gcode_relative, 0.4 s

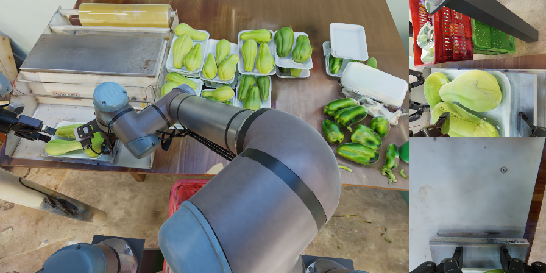R 375 391 44, 0 39 -92, -100 0 0, 53. L 375 591 69, -1 -72 -69, 0 69 -72, 87. Camera 74 2 752, 44 8 -89, 9 -100 -5

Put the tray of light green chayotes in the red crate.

T1 G91 G1 X0.1 Y0.4 Z-0.4 A0.1 B-0.1 C0.0 S52.4
T2 G91 G1 X-0.7 Y0.1 Z-0.7 A0.0 B0.0 C0.1 S87.4
